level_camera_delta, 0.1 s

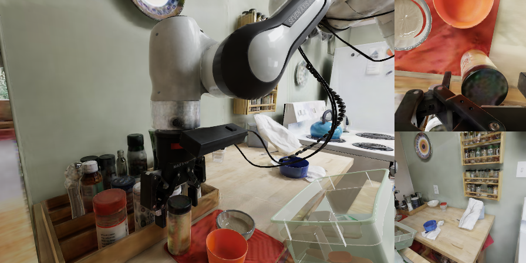R -35 230 333, 1 100 -4, -63 -3 -77, 83. Camera 310, 0 19 98, 100 -1 0

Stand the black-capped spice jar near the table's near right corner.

R502502504504499501501
